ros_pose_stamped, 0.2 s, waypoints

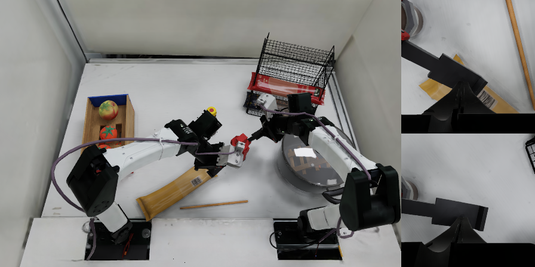R 324 -179 110, 44 57 -70, 80 -61 0, 0. L 188 -2 107, -13 -57 -81, -97 22 0, 0. Camera -155 46 951, 49 -1 -87, 0 -100 1
right_pose: {position: {x: 0.3242, y: -0.1794, z: 0.1101}, orientation: {x: -0.825, y: -0.410, z: -0.350, w: 0.171}}
right_gripper: {position: 0.0000}
left_pose: {position: {x: 0.1879, y: -0.0023, z: 0.1069}, orientation: {x: 0.593, y: -0.745, z: 0.191, w: 0.237}}
left_gripper: {position: 0.0000}

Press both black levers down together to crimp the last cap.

right_pose: {position: {x: 0.3233, y: -0.1828, z: 0.1111}, orientation: {x: -0.830, y: -0.408, z: -0.341, w: 0.168}}
left_pose: {position: {x: 0.1860, y: -0.0012, z: 0.1115}, orientation: {x: 0.595, y: -0.745, z: 0.189, w: 0.235}}
